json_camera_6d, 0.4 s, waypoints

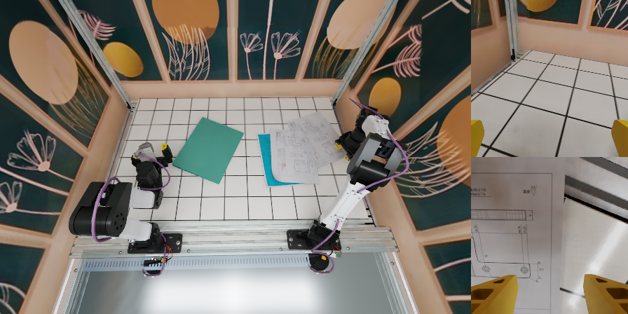R 494 -21 926, 4 46 89, 39 81 -43, 47. L -352 -31 850, -29 -76 58, 95 -29 10, 93. Camera 845, 0 -50 -87
{"right": {"position": [0.494, -0.021, 0.926], "rotation": [0.918, -0.370, 0.144, 0.395, 0.810, -0.434], "gripper": 0.047}, "left": {"position": [-0.352, -0.031, 0.850], "rotation": [-0.092, -0.577, -0.812, 0.953, -0.289, 0.097], "gripper": 0.093}}

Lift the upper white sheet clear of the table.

{"right": {"position": [0.489, -0.010, 0.922], "rotation": [0.930, -0.314, 0.192, 0.368, 0.798, -0.478], "gripper": 0.047}, "left": {"position": [-0.352, -0.031, 0.850], "rotation": [-0.092, -0.577, -0.812, 0.953, -0.289, 0.097], "gripper": 0.093}}
